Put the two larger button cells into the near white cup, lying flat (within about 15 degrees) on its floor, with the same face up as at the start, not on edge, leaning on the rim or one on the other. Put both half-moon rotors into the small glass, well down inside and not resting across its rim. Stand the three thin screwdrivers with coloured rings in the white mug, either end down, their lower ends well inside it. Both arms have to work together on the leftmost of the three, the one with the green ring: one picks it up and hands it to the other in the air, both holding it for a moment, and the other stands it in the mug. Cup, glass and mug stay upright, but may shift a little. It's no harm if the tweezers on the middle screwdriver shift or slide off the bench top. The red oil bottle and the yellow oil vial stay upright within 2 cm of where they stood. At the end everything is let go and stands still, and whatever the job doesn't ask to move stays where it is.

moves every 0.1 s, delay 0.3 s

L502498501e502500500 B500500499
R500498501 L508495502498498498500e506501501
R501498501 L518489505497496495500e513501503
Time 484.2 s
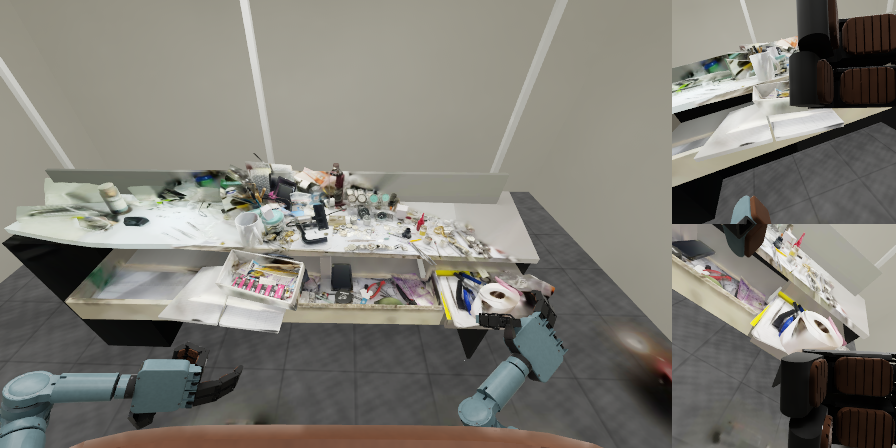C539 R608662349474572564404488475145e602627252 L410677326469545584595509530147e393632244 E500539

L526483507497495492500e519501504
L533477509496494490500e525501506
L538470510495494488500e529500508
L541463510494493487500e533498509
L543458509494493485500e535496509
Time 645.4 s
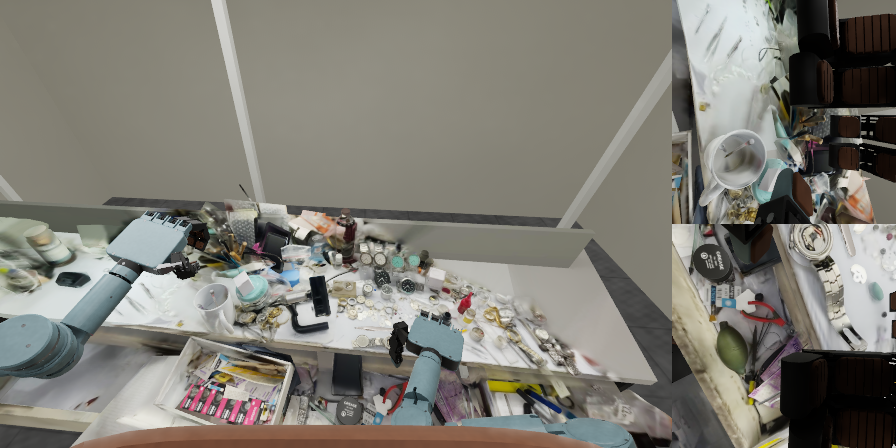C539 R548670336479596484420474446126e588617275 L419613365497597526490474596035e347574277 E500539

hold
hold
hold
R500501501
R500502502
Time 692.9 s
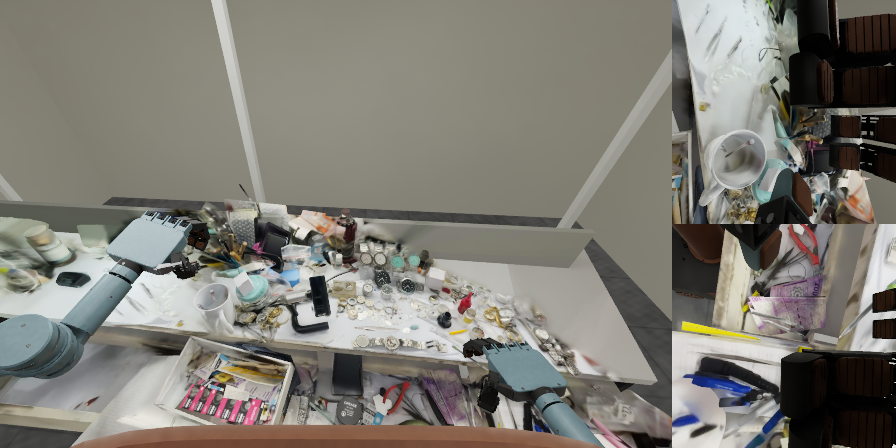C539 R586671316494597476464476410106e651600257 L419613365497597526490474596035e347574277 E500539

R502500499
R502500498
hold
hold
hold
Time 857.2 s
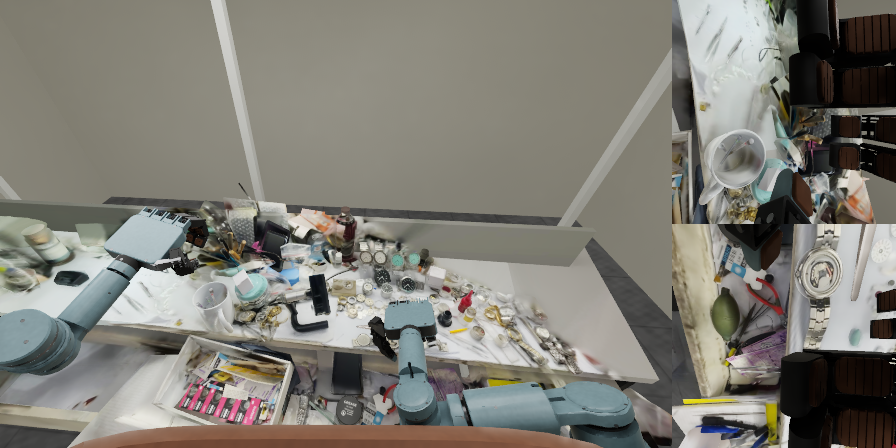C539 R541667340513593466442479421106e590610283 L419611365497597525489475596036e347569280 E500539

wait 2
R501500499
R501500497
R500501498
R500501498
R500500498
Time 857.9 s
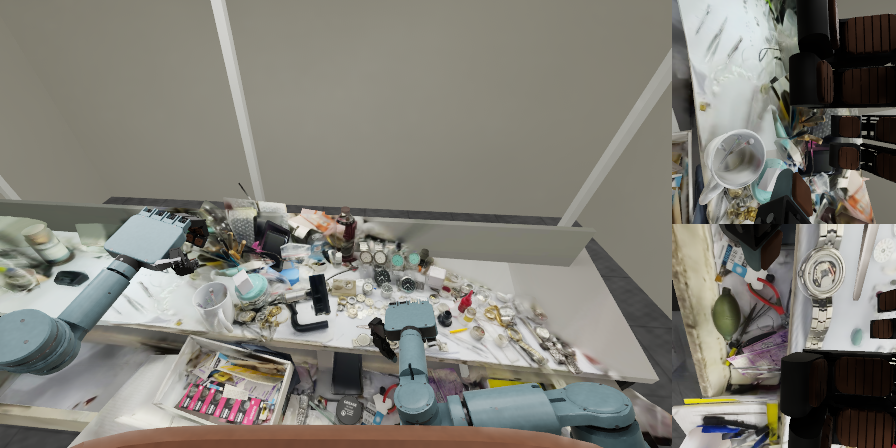C539 R541667339513593466442479421106e591610283 L419611365497597525489475596036e347569280 E500539

R500500498
hold
hold
R501498500
R501496501
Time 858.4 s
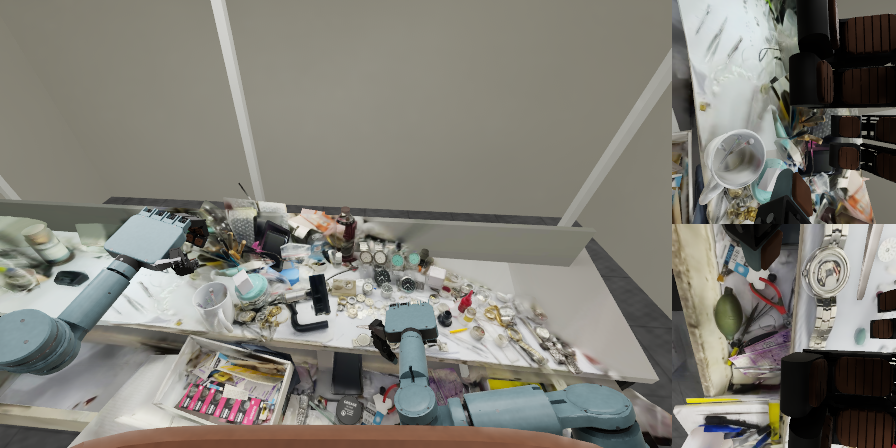C539 R541667339513593466442479421106e591610283 L419611365497597525489475596036e347569280 E500539

R500496501
R500496501
R500497500
hold
hold
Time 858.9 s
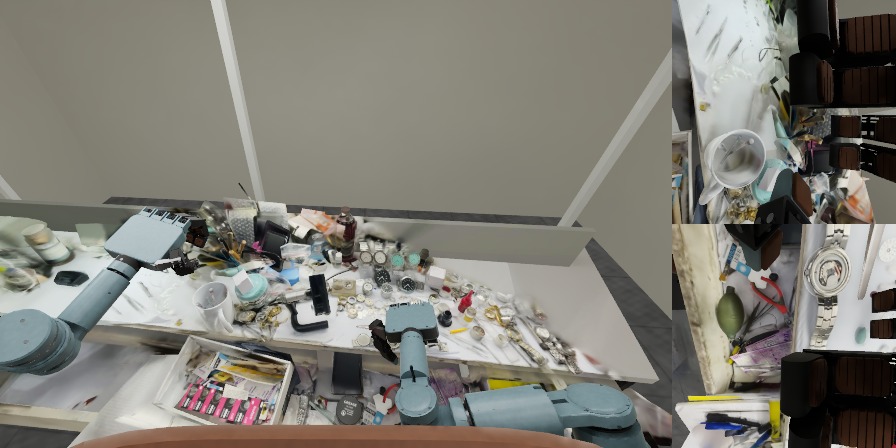C539 R542666338514593465442479421104e591610283 L419611365497597525489475596036e347569280 E500539

hold
R499501498502500504519
R497501495503500508519
R497502493503500508509
R498502495503500507500
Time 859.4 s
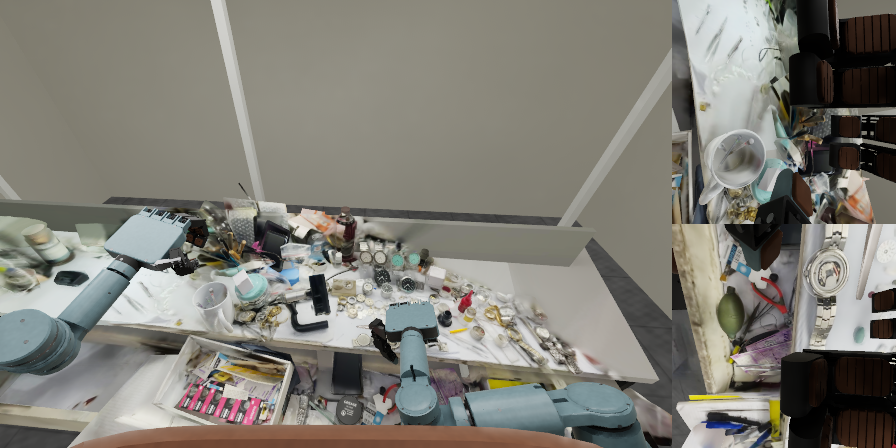C539 R541666338511594467443479421113e592611283 L419611365497597525489475596036e347569280 E500539

R499503495502499505509
R498503495502499504509
R498502496502500504505
R499502497501500504500
R499502497501500504500
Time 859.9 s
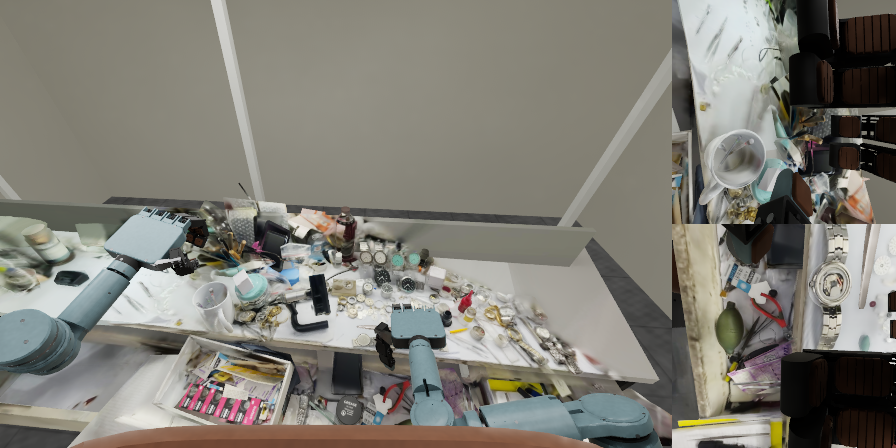C539 R540666336499596472446476419129e597613280 L419611365497597525489475596036e347569280 E500539

R499502497501500503500
R499502497501499502500
R499501498501499502500
R499501498501500502500
R499501498501500502500
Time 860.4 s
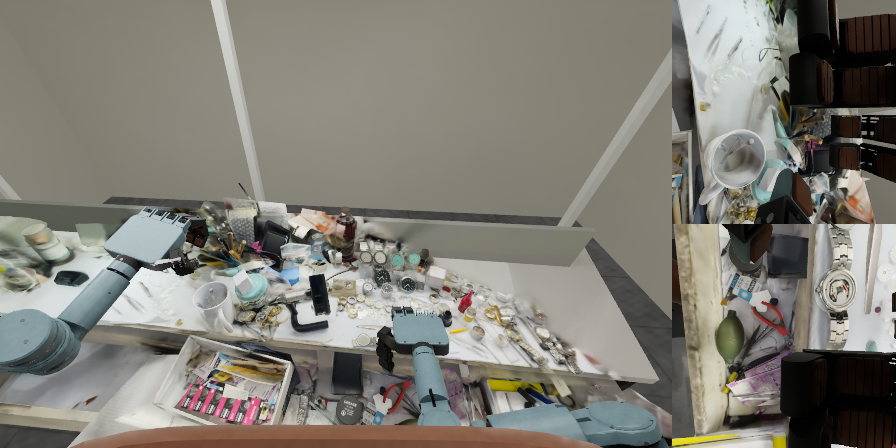C539 R539667334493596474448474418129e599615279 L419611365497597525489475596036e347569280 E500539

R499502498
R500502499501500501500
R499502499
R500503498500500501500
R499503498
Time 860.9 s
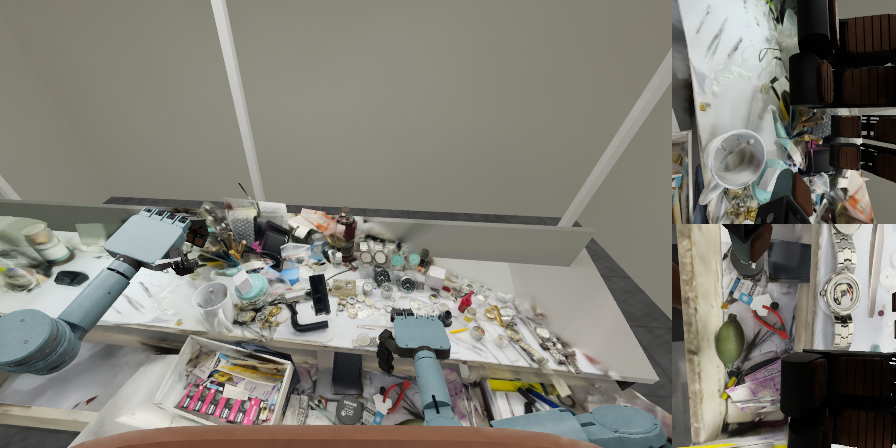C539 R538667333490596476449474418129e600615278 L419611365497597525489475596036e347569280 E500539

R499502499501500502500
R499502499
R501503499
hold
hold
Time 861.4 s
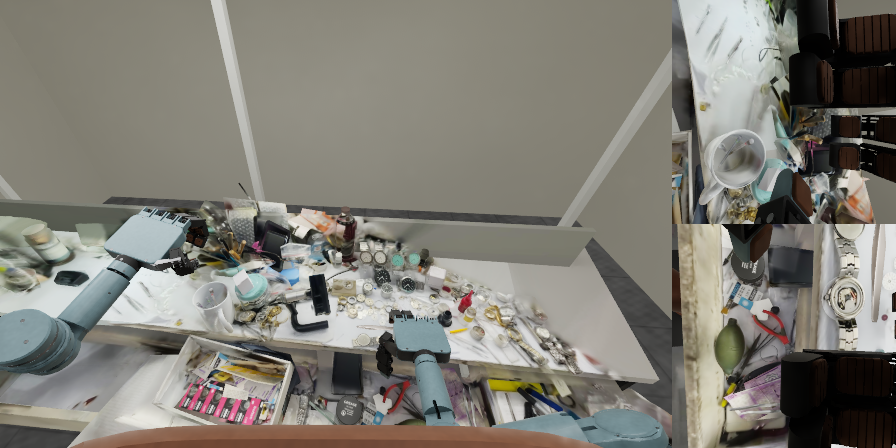C539 R537669333488596476450473418129e601616277 L419611365497597525489475596036e347569280 E500539

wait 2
R500500501
R500501502
R500501502
R500501502
R500501502
R500501501
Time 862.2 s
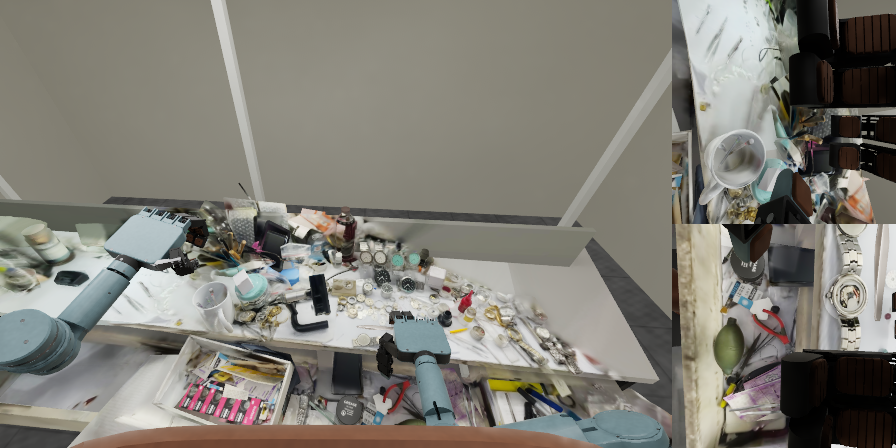C539 R538669333488596476450474418129e601616277 L419611365497597525489475596036e347569280 E500539

R499502499
R498502499
hold
R499501500
R500502500
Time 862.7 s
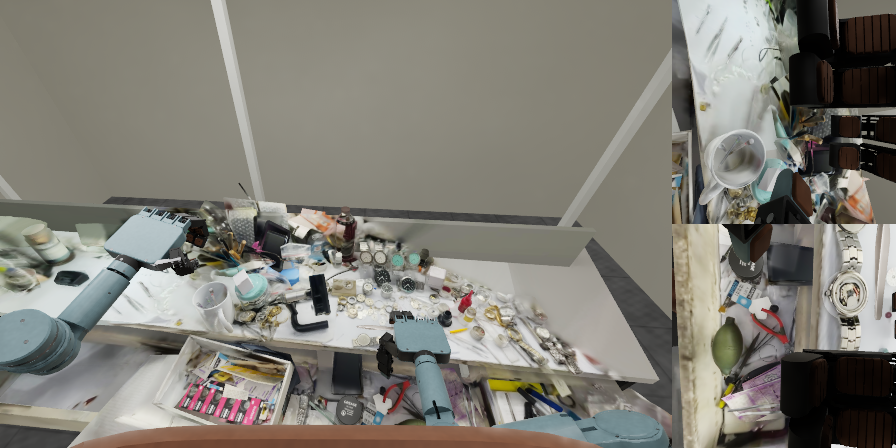C539 R538670334488597477450474418129e601616277 L419611365497597525489475596036e347569280 E500539

R500502500
hold
hold
hold
hold
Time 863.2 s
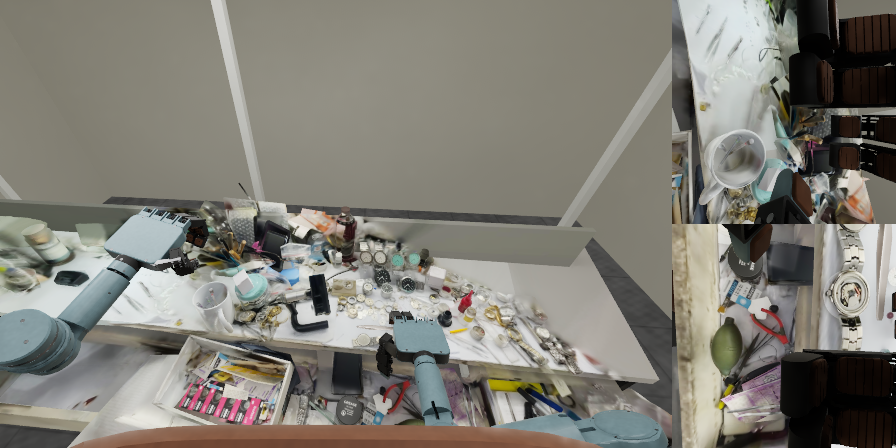C539 R538671334488597477450474418129e600616277 L419611365497597525489475596036e347569280 E500539

R500501500
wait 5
R500501500
R500502500
hold
hold
hold
hold
R499500499
R499500498500500501500
R499500498
R500501498
R500500498
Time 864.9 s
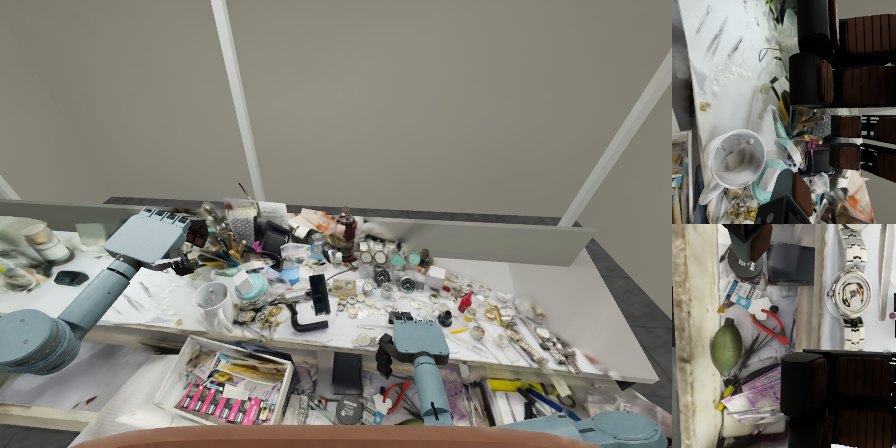C539 R537671333487596477450474418130e600616276 L419611365497597525489475596036e347569280 E500539

hold
hold
R501498501
R503496502
R502498501
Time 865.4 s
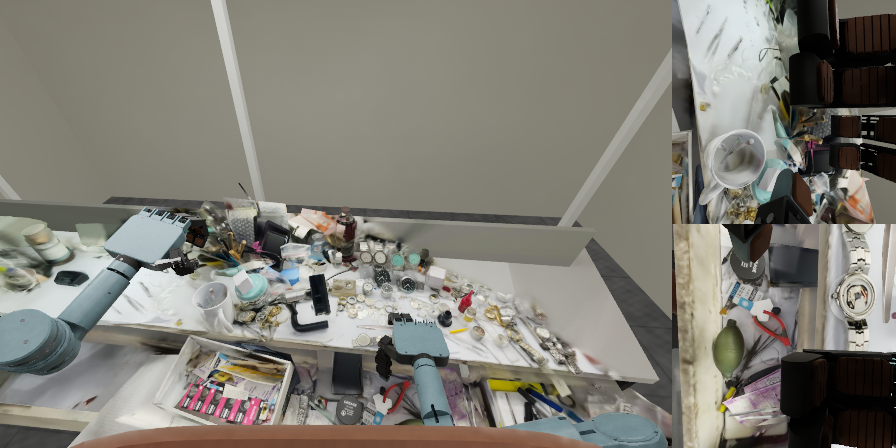C539 R537671333487596477450473418131e600616276 L419611365497597525489475596036e347569280 E500539

hold
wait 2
R500498500
R500497500
R500497499
R500499498
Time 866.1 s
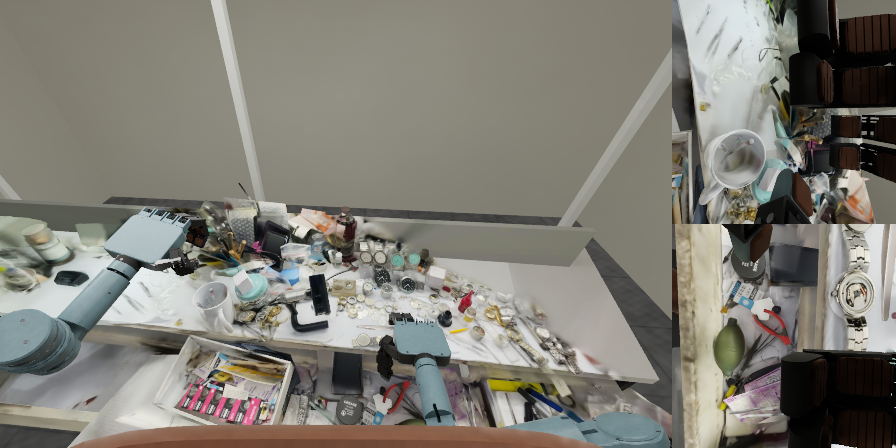C539 R538671332487596476450473418131e601616276 L419611365497597525489475596036e347569280 E500539

R500499498
hold
R499501499
R499502499
R499502500
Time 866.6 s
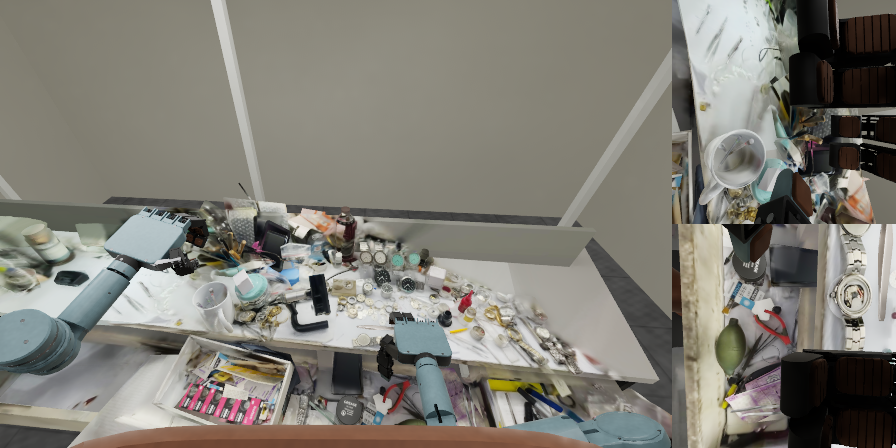C539 R538669332487596476450473418131e601616276 L419611365497597525489475596036e347569280 E500539

R499502500
R500502500
hold
hold
hold
hold
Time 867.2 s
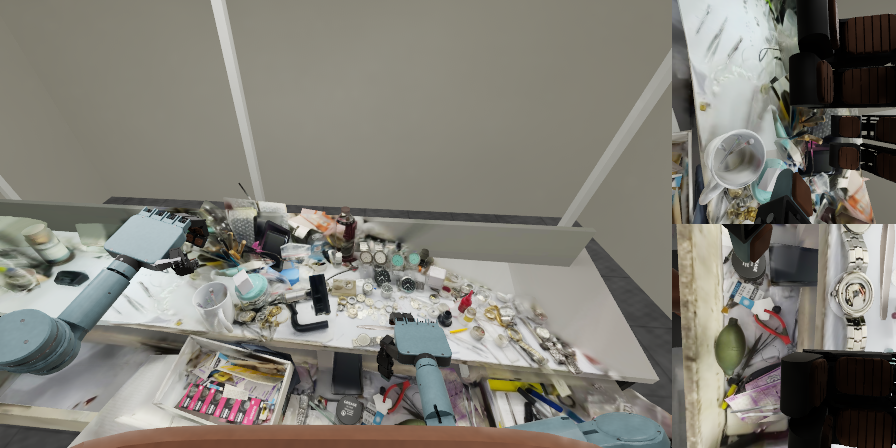C539 R538670332487596477450473418131e601616276 L419611365497597525489475596036e347569280 E500539

R500501500501500500500
R500502500502500500500
R500503500502500499500
R500503500503500499500
R500502499503500500500
R500503499503500500500
R500503500
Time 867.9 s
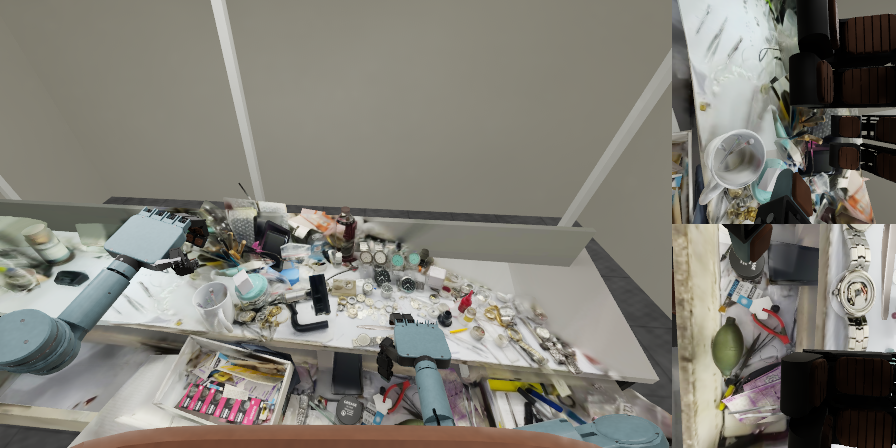C539 R538671332488597480450476417131e600617275 L419611365497597525489475596036e347569280 E500539

R500503500502500500500
R500502500503500500500
R500502500
R500503500
R500502500
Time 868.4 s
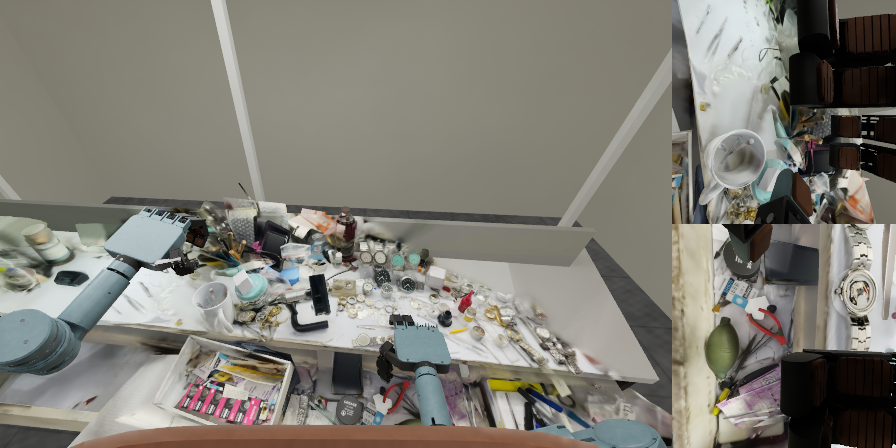C539 R538672332488598484450480416131e600618274 L419611365497597525489475596036e347569280 E500539

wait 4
R500501500
R500502500
hold
R499502499
R499501500
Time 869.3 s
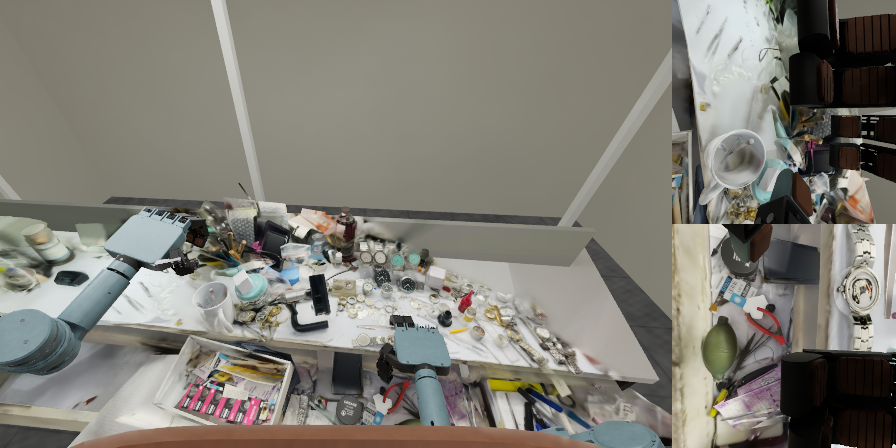C539 R538673332488598485450481416131e599618274 L419611365497597525489475596036e347569280 E500539

hold
hold
hold
R500501500
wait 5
R502498501
R502496502
R501494501
R501492501
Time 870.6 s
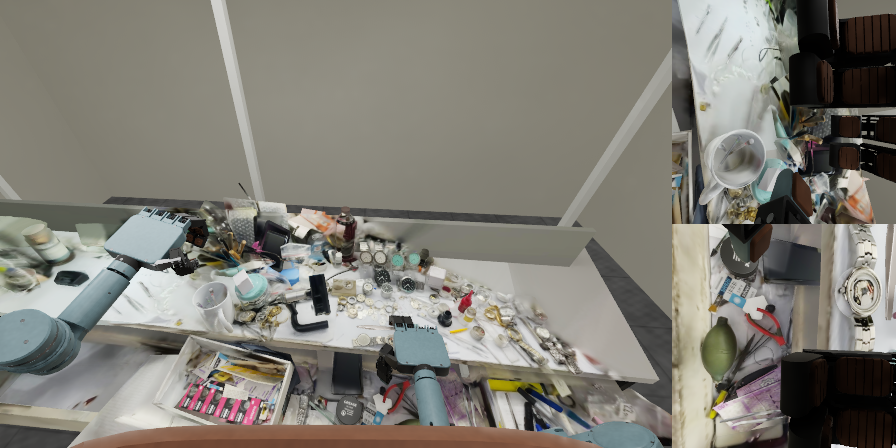C539 R537673332488598485450481416131e599618274 L419611365497597525489475596036e347569280 E500539

R500488500
R500484500
R500490500
R500498501
hold
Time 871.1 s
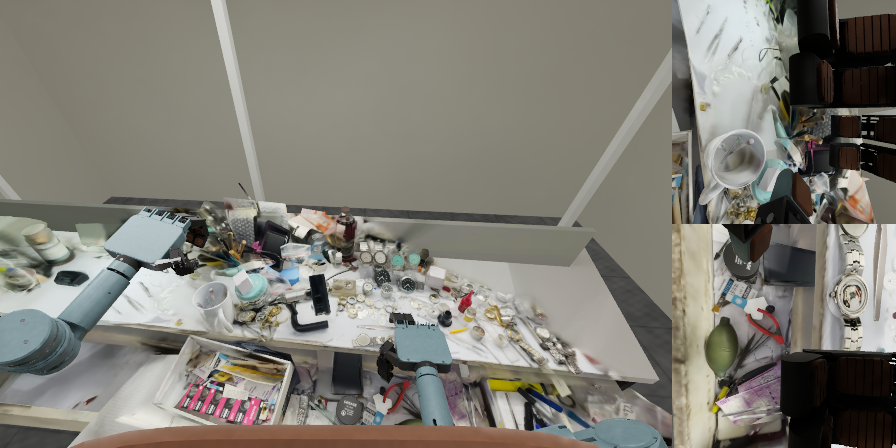C539 R538668332488598485450481416131e600617275 L419611365497597525489475596036e347569280 E500539

hold
R503500503501499500500e505499501
R512501510502496501500e519497503
R525502518504493501500e537492504
R538502522504490500500e551486504
R546502520503488499500e560480501
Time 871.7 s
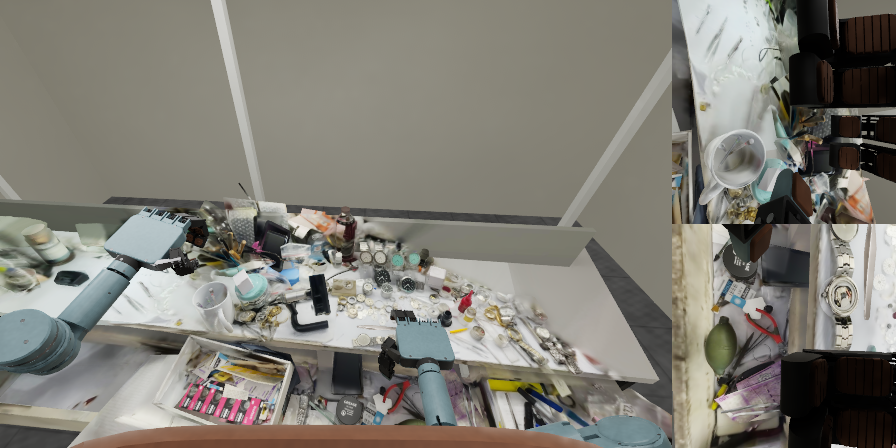C539 R541668335487598486454482413131e609615275 L419611365497597525489475596036e347569280 E500539

R552501514502488499500e561475496
R553500506500489498500e558472492
R550499500498491497500e549472489
R541499497498494497500e537477488
R526500497498497498500e522486492
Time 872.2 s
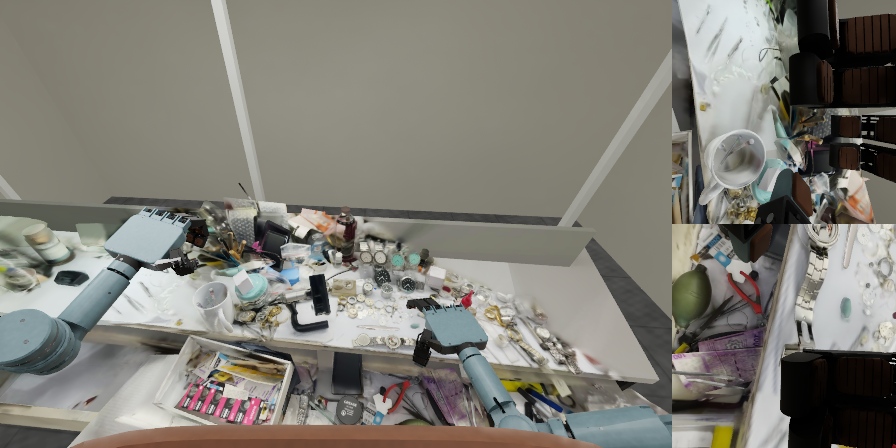C539 R562668341490599487473485405131e631607275 L419611365497597525489475596036e347569280 E500539

R510500499e508494497
R502500500
hold
hold
hold
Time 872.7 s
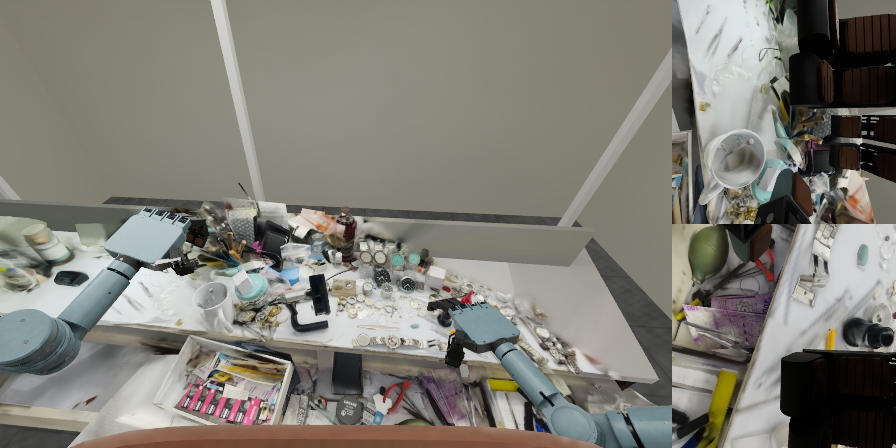C539 R573668340493598484478483404131e644599271 L419611365497597525489475596036e347569280 E500539

R499501500
R499503499
R498503499
R499502500
R499502499
R499503499
R499503499
R499502499
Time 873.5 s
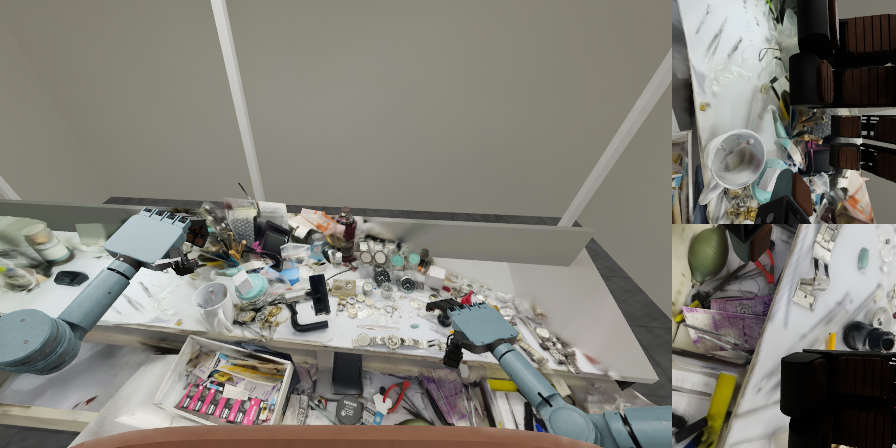C539 R572669340493598484478483404131e643600271 L419611365497597525489475596036e347569280 E500539

R499502500
R499502500
R499502500
R500502500
R500503500
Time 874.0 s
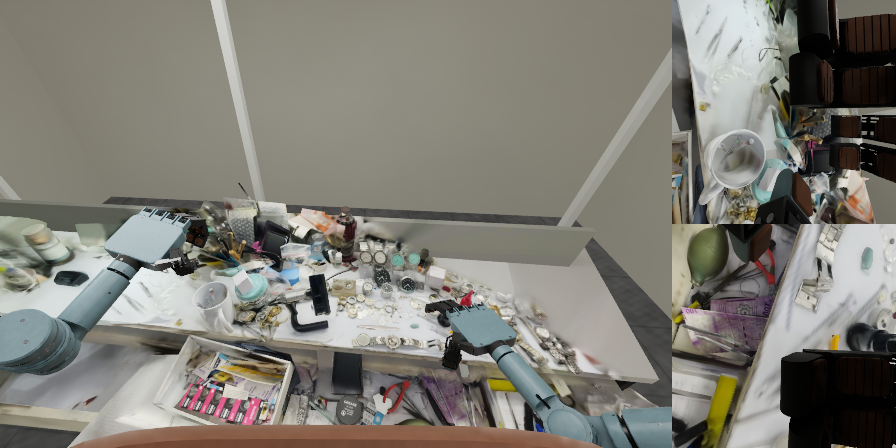C539 R572670340493598484478483404131e642600272 L419611365497597525489475596036e347569280 E500539

R500503500
R500502500
hold
hold
hold
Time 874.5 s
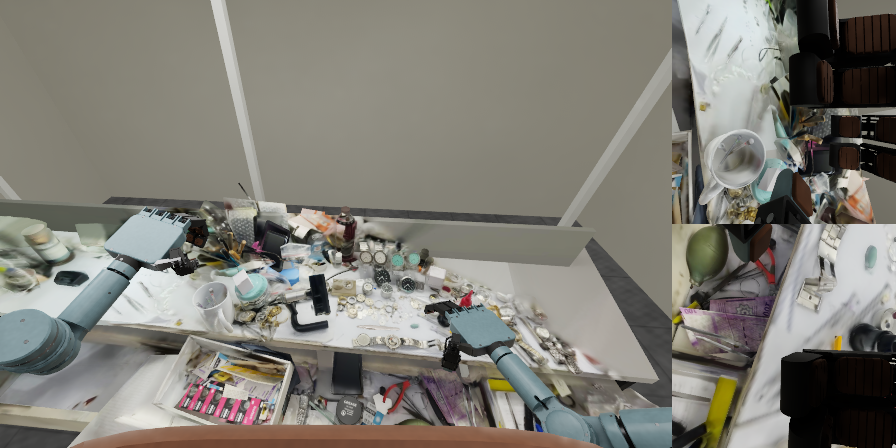C539 R572671340493598484478483404131e642601272 L419611365497597525489475596036e347569280 E500539

hold
R501501499
R502501500
R502502500
R502501500
R501501500
R501502500
hold
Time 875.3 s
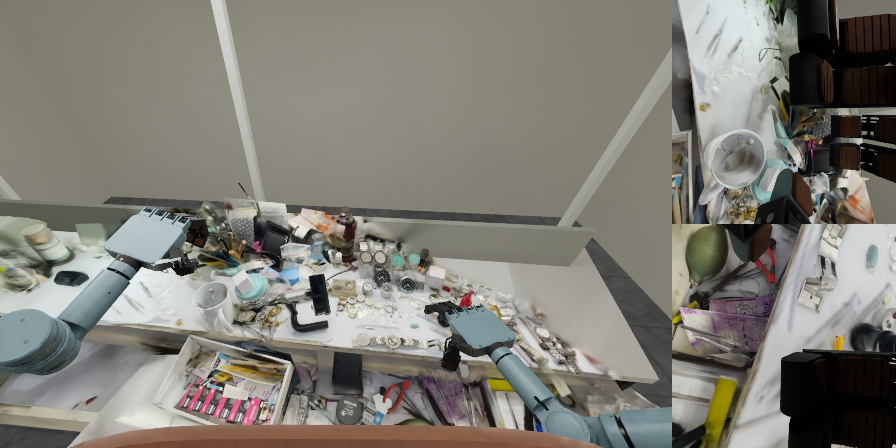C539 R572671339493598484478483404131e642601272 L419611365497597525489475596036e347569280 E500539

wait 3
R500500499
R500500498
R500500497
R500501497500500500507
R500501498500500500507
R501501498
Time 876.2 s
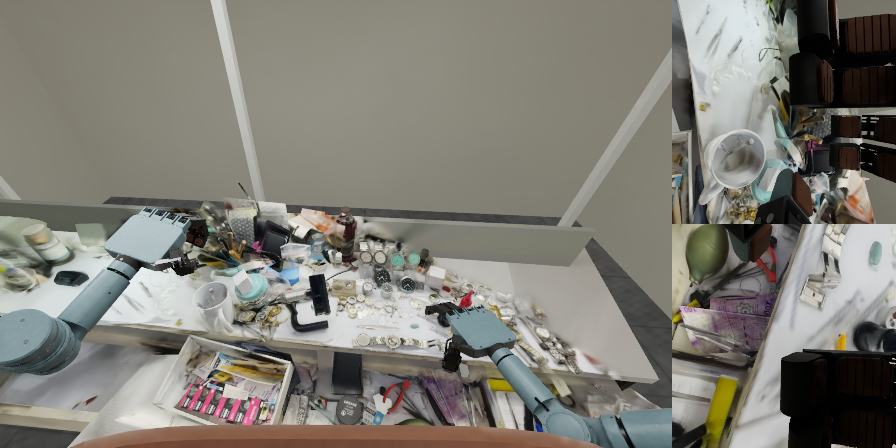C539 R572672339493598484478483404132e642601271 L419611365497597525489475596036e347569280 E500539

R501501498500500500505
R501502498500500500505
R500502498
R500501498500500500505
R501501498500500500505
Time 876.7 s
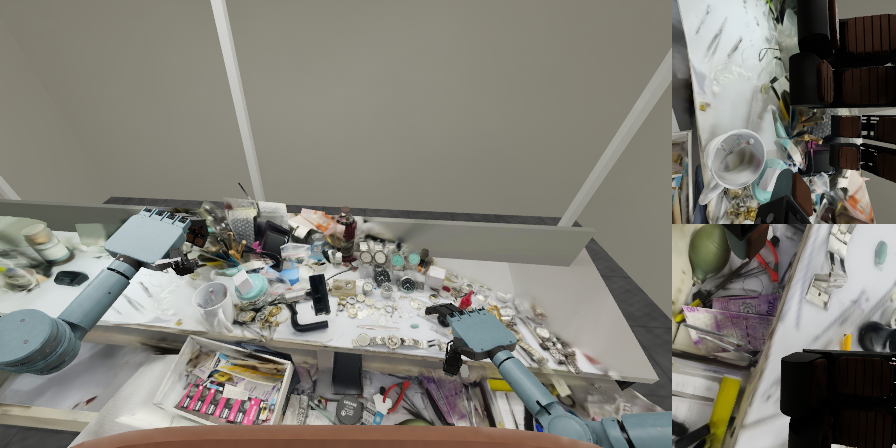C539 R572672338493598484478483404139e642601271 L419611365497597525489475596036e347569280 E500539

R501501498
hold
hold
hold
hold
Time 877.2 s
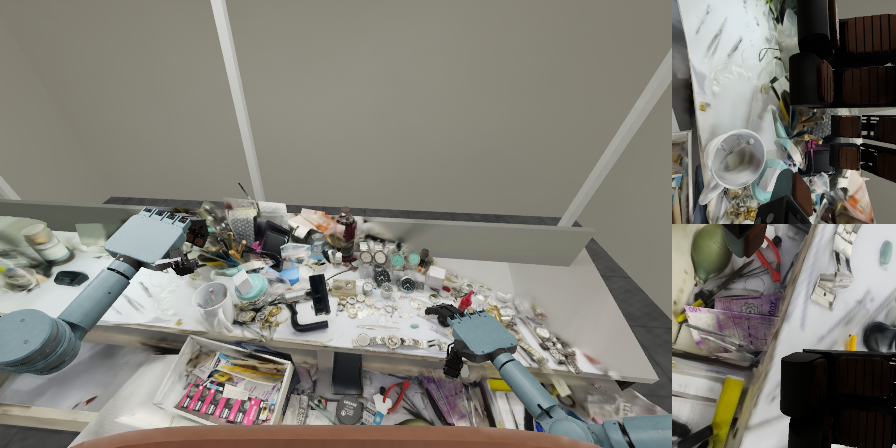C539 R573673337493598484478483404143e642601270 L419611365497597525489475596036e347569280 E500539

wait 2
R499500502
R499499504
R499498504
R499498504
R499499503
R500499502501500500493
R500499503501500500493
R499499503
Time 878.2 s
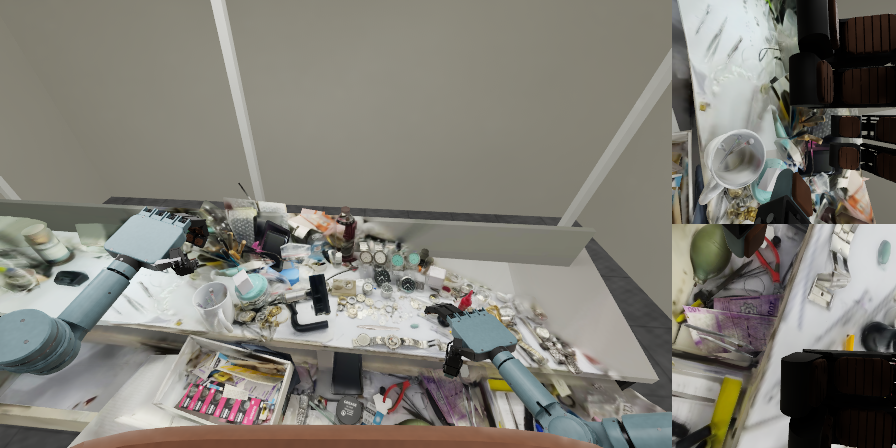C539 R573672338493598484478482404143e642601271 L419611365497597525489475596036e347569280 E500539

R499499502
R499499502500500500496
R500499502
R500499503
R499500503
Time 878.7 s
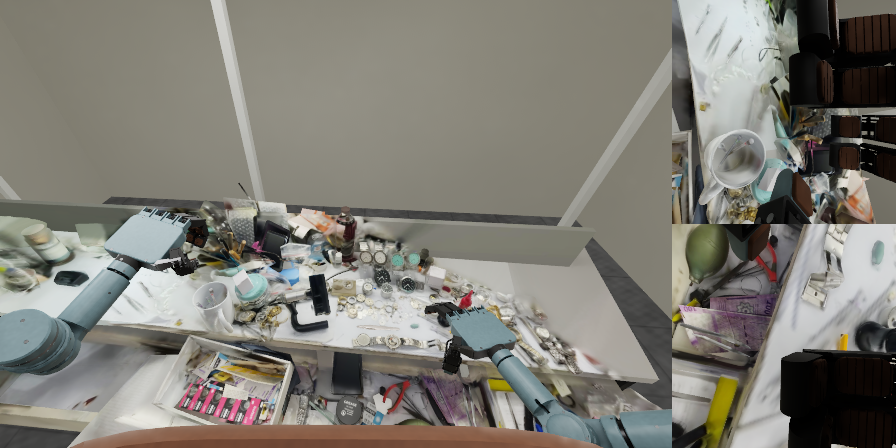C539 R572672339493599484478483404135e642601271 L419611365497597525489475596036e347569280 E500539

R500500502
R499499502500500500496
R499499502
R499499502
R500499502
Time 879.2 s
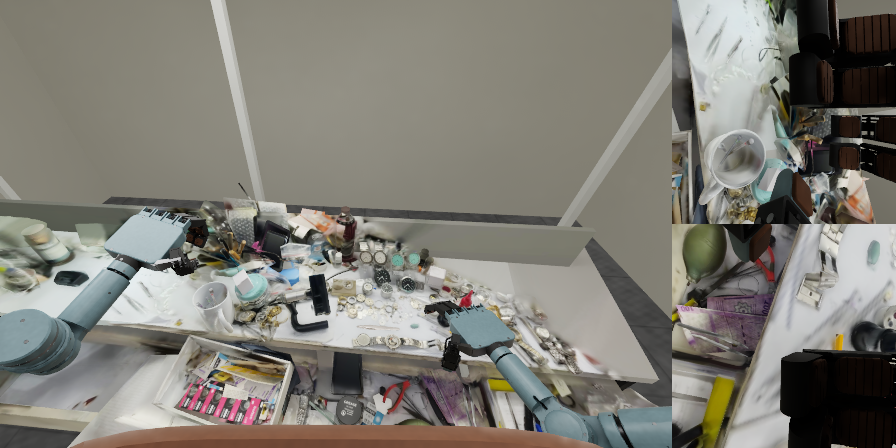C539 R572672340493599484478483404130e642601272 L419611365497597525489475596036e347569280 E500539

R500499503
hold
hold
hold
hold
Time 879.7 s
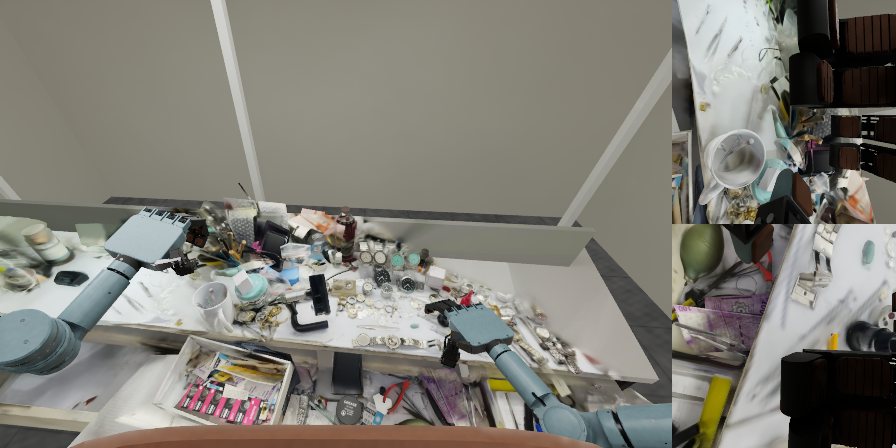C539 R572671342493599484478483404128e641601273 L419611365497597525489475596036e347569280 E500539

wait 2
R499500500
R498501501
R498500502
R499499503
R499499503500500500494
R499499503500500500493
R499499502
R500499502
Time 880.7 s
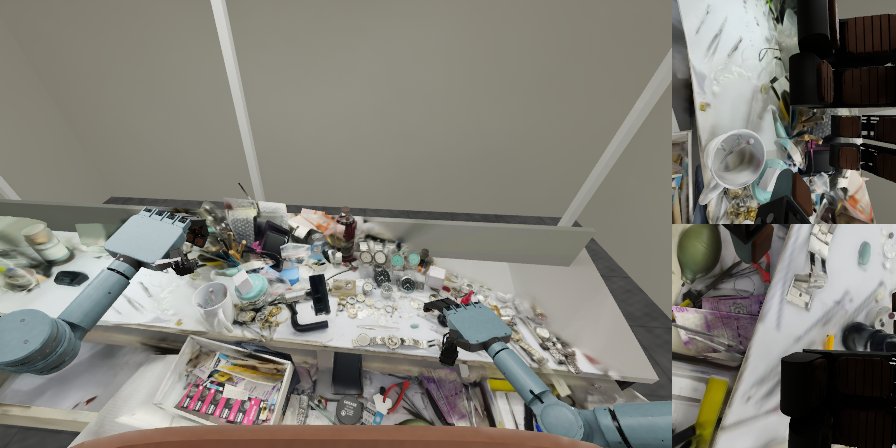C539 R571671343493599484478483404124e641601273 L419611365497597525489475596036e347569280 E500539

R499499503
R499499503
R499500502500500500494
R500500502500500500494
R499499502
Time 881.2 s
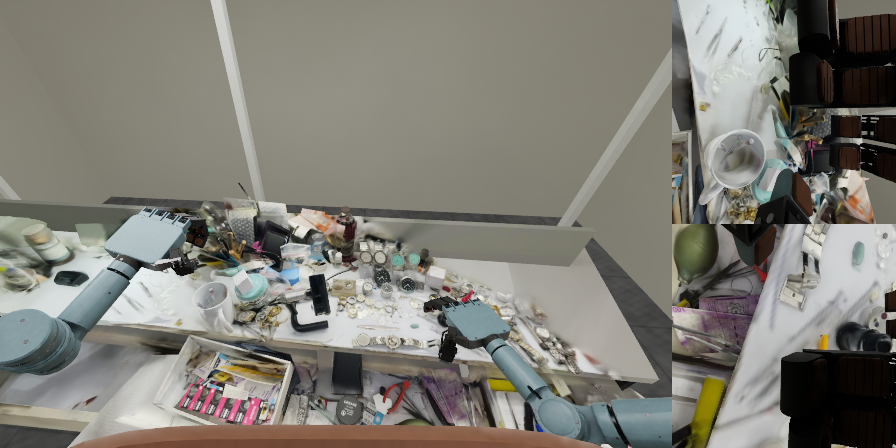C539 R571670344493599484478483404119e640600274 L419611365497597525489475596036e347569280 E500539

hold
R499500501
R500500502
R500499502
R499499501
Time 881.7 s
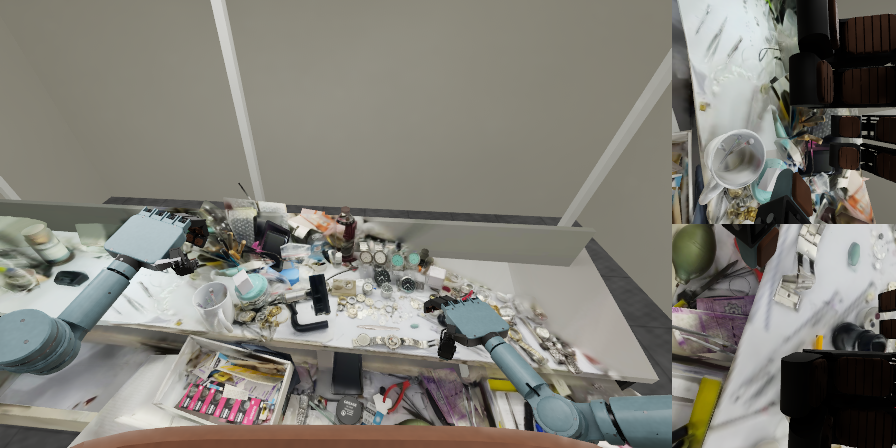C539 R571670345493599484478483404114e640600274 L419611365497597525489475596036e347569280 E500539

R499500502500500500494
R499500502500500500494
R499499502
R499500502
R500500501
